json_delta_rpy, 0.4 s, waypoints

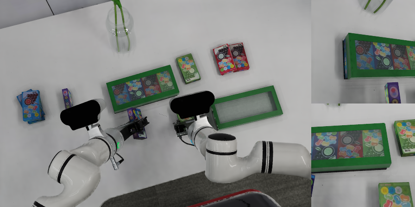R 333 -91 50, 41 0 -91, -1 -100 0, 45. L 355 55 95, 36 -40 -84, -3 -91 42, 15. Camera 130 57 1077, 26 -7 -96, -27 -96 0

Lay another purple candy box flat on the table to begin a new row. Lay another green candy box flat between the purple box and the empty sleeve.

{"right": {"position": {"x": -5.1, "y": 3.1, "z": -7.0}, "rotation": {"roll": 0.4, "pitch": 0.0, "yaw": -1.1}, "grip": 0.63}, "left": {"position": {"x": -11.1, "y": -13.8, "z": -11.8}, "rotation": {"roll": -3.2, "pitch": 0.1, "yaw": -0.1}, "grip": 0.14}}
